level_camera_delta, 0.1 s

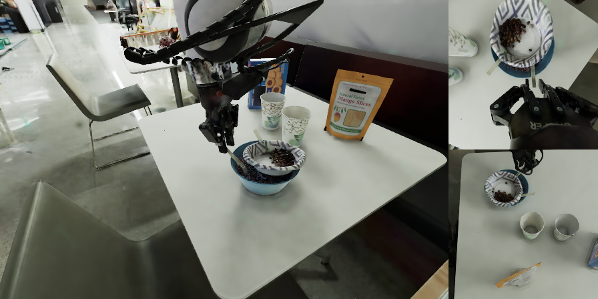R -6 324 454, 16 98 -10, -54 0 -84, 31. Camera 422, -2 60 80, 100 4 0

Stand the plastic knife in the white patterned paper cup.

R500508498501500503501
